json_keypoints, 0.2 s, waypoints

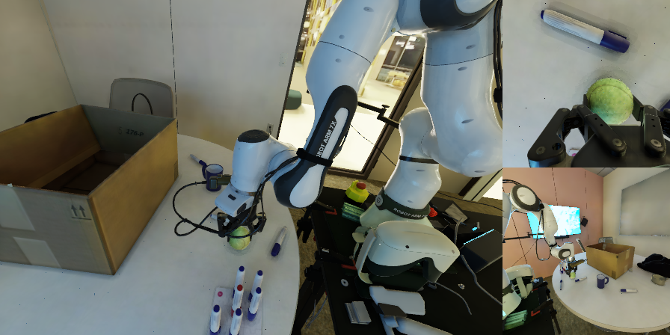R 465 116 34, -2 0 -100, -97 -25 2, 64. Camera 445 532 553, 4 -85 -53, -98 -13 14
{"arm": {"points": [467.7, 115.5, 153.8, 505.9, 126.1, 33.0, 424.5, 105.5, 34.7]}}

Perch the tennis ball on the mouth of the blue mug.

{"arm": {"points": [466.6, 116.5, 152.8, 487.0, 120.7, 32.7, 444.8, 110.4, 33.0]}}
